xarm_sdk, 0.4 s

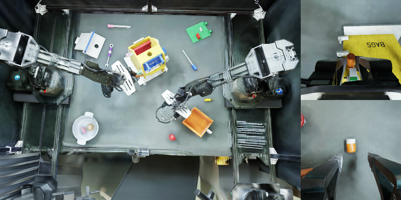R -132 -99 41, -33 34 -88, 69 72 1, 37. L 23 52 118, 28 -40 -87, 85 52 4, 14. Camera -267 -11 1064, 19 0 -98, 2 -100 1
right.set_servo_cartesian([-131.8, -99.5, 40.6, 179.1, -28.4, 136.5])
right.set_gripper_position(501)
left.set_servo_cartesian([23.1, 51.6, 117.7, 177.5, 29.1, 120.3])
left.set_gripper_position(188)

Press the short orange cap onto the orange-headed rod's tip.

right.set_servo_cartesian([-132.2, -93.6, 27.6, 180.0, -28.4, 134.8])
right.set_gripper_position(485)
left.set_servo_cartesian([23.0, 51.8, 117.4, 177.4, 29.1, 120.3])
left.set_gripper_position(0)
